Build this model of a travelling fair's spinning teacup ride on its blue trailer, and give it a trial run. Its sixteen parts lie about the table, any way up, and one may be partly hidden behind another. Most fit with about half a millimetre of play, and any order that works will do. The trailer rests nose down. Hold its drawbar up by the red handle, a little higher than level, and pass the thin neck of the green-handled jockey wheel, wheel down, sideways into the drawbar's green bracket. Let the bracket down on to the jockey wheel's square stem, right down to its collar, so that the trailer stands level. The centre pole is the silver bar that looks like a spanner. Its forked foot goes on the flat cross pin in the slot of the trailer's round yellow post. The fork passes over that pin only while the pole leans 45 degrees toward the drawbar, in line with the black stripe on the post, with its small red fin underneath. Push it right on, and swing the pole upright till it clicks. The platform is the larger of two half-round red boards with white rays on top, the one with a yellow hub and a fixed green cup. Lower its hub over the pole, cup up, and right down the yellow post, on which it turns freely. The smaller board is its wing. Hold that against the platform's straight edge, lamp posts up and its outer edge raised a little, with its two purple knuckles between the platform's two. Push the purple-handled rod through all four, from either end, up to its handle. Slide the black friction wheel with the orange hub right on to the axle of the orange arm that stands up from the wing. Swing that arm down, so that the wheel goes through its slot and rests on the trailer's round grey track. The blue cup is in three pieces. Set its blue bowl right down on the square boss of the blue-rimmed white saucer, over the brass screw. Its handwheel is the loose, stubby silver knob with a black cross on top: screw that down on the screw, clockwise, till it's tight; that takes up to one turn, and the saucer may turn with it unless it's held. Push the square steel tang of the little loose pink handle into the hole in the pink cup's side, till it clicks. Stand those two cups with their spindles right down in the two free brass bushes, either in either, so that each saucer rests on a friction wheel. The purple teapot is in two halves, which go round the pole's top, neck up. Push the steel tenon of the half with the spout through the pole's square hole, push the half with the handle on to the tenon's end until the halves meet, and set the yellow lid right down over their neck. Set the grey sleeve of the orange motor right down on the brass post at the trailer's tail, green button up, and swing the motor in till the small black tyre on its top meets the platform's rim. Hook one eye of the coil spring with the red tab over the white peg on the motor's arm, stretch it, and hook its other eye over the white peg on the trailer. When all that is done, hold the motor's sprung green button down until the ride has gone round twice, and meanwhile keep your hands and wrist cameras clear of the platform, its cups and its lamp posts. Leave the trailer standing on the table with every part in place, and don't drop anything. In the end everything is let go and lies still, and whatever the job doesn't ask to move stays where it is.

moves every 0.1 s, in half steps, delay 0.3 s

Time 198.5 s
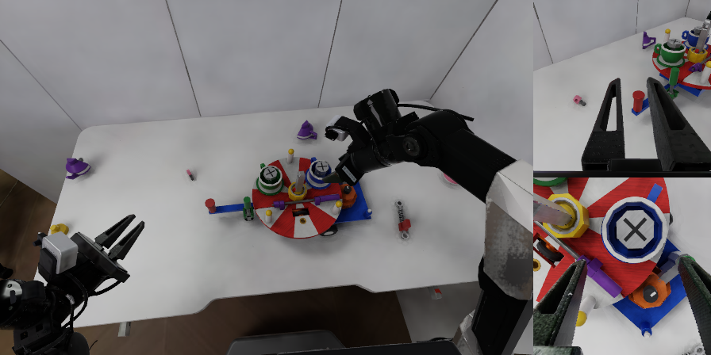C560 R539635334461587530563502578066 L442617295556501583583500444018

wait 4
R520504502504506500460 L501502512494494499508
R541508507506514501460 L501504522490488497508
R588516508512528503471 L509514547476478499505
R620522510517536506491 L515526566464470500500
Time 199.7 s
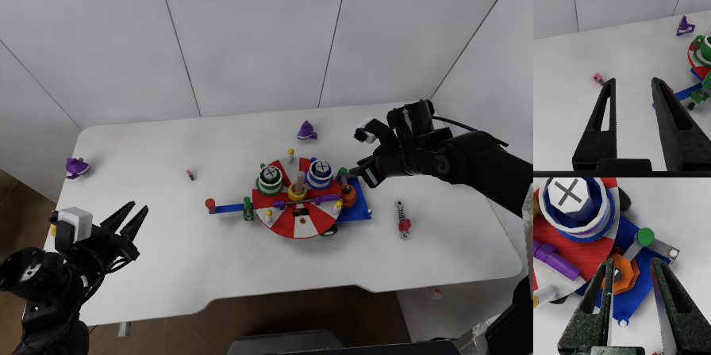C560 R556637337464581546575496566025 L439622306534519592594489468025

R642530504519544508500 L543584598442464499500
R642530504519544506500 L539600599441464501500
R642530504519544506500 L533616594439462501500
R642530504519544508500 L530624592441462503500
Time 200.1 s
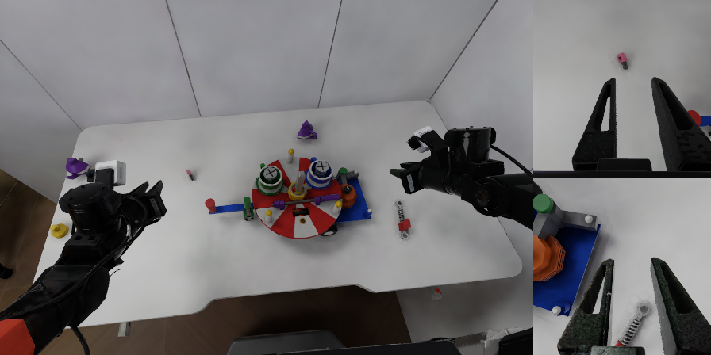C560 R583641339476571566591493540025 L441629323504550587598482505025

R640532504517544508500 L525618581447468504500
R636534504515542508500 L522612573451472504500
R612530503513534508500 L516596554461478504500
R595526501511530507500 L512582540471484503500
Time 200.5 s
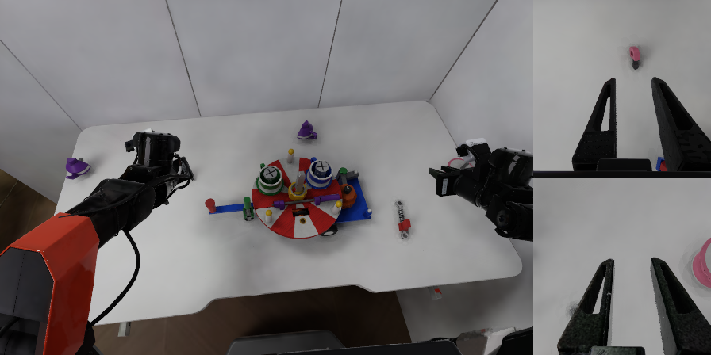C560 R610645341494559580599494512025 L445643339484575564591487538025

R563518499507520505500 L508564521479490504500
R540514499504512502500 L505544513488494503500
R518508498502506502500 L504528504492498501500
R506506499 L502514500
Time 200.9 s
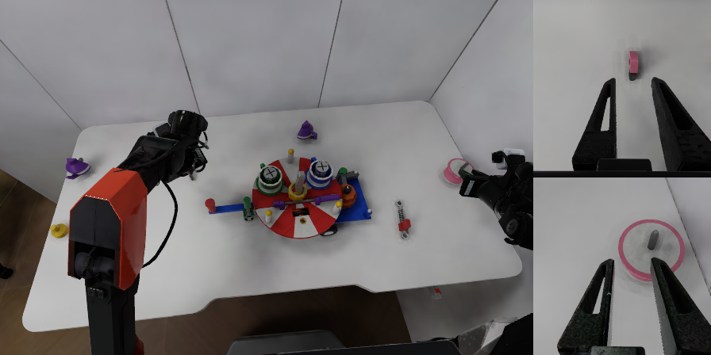C560 R631649342510551585599499490025 L447655348475586545584497554025

L502506500
L502504500
L502504498
L502504498
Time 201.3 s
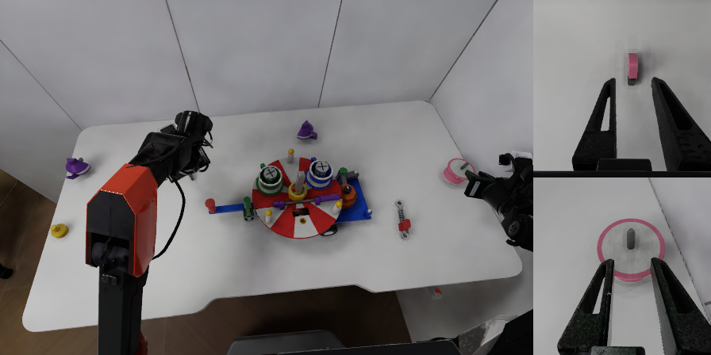C560 R634650342513550586599499486025 L447659349474587541583499555025

hold
hold
hold
hold
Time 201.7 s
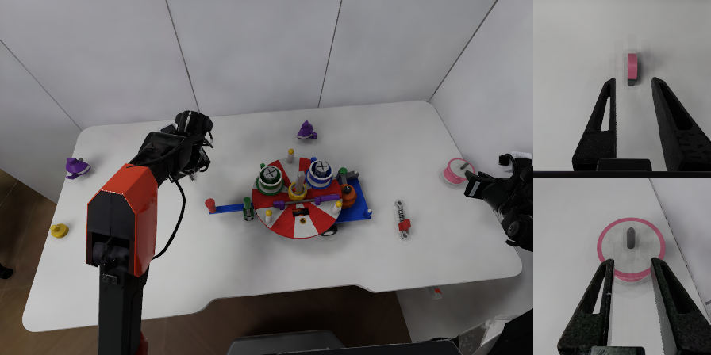C560 R634650342513550586599500485025 L447659349474587541583499555025

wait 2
R501504512500498500500 L496512504
R499510524 L493522507
R502520538500496500500 L488538515
R503524547 L484548520
R503526543 L482548518
R502522536 L484544516
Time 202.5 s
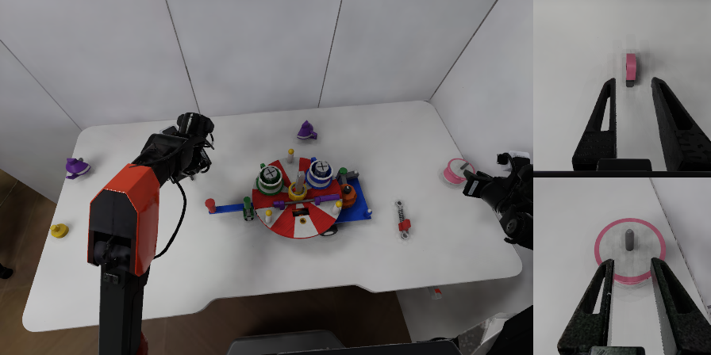C560 R635652344512551585599500486025 L447661350474587541584499555025

R501512524 L489530511
R500506518 L491520509
R501500510 L495510506
R499498506 L498504504
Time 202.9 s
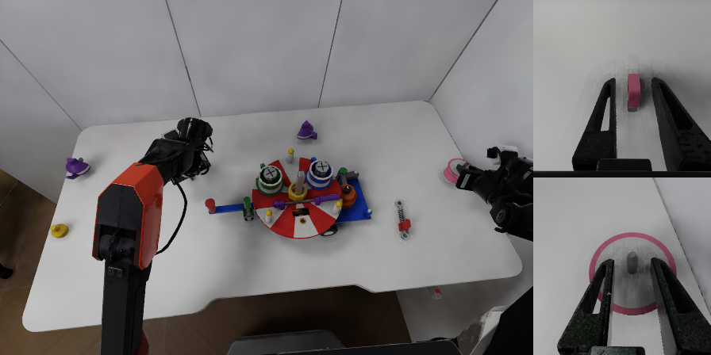C560 R636657351511551585599500487025 L445668353473587541584500555025

R500498502
L498498504
L498498504
hold
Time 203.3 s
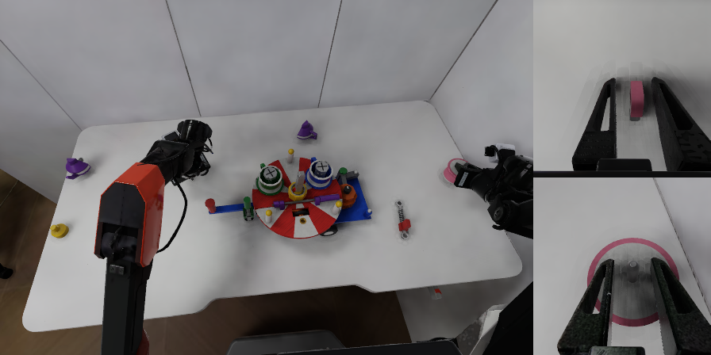C560 R636658353511551586599500487025 L444670353473588540583501555025

hold
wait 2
R500498502500500500474 L500500500500500500475
R500498502500500500474 L500500500500500500475
R500500500500500500487 L500500500500500500487
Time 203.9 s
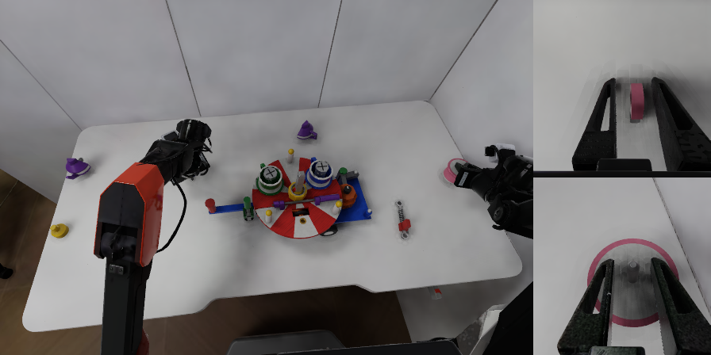C560 R636657353511550586599500487025 L444670354473588540583500555025

R500500500500500500493 L500500500500500500494
R500500500500500500493 L500500500500500500494
R498500500500500500493 L500500500500500500494
R500500500
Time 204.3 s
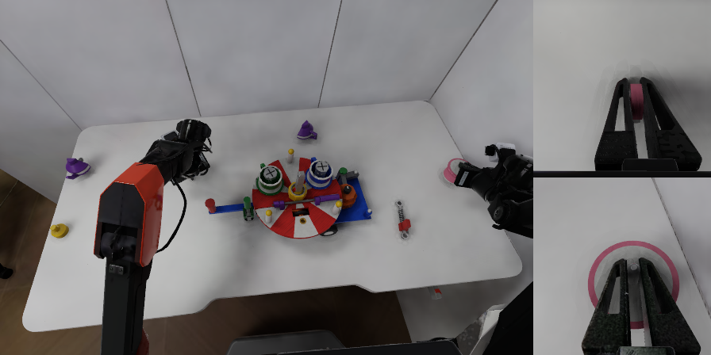C560 R636657353511550586599500487007 L444670354473588540583500555008

hold
R502486498 L500484500
R504472496 L500468500
R504454498 L500456500
R504438504 L500450500
R506444505506500497493 L500460500
R506460503 L500472502
R504480500 L500486498
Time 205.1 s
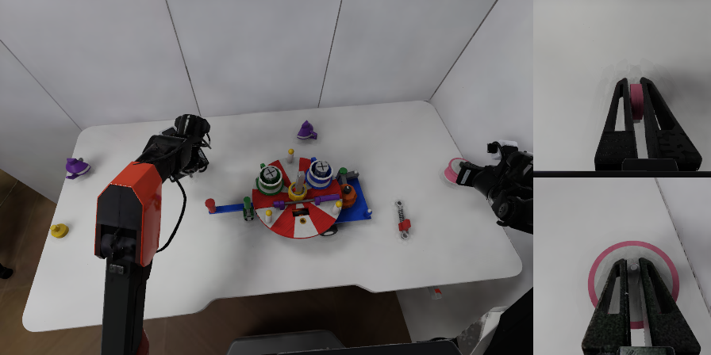C560 R635654352510553584599501487007 L444665354473588540583501555008

R504488500 L500494500
R504490502
R504490500
R504490500
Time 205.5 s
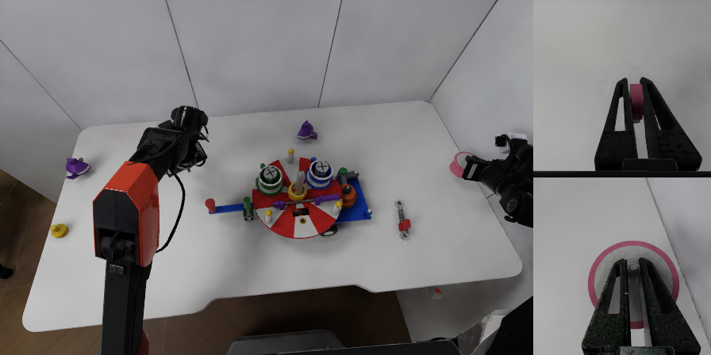C560 R635649353511551585599501487007 L444660354473587541583499555008

R504492500 L500502496
R504494500
R502494502
R502496502
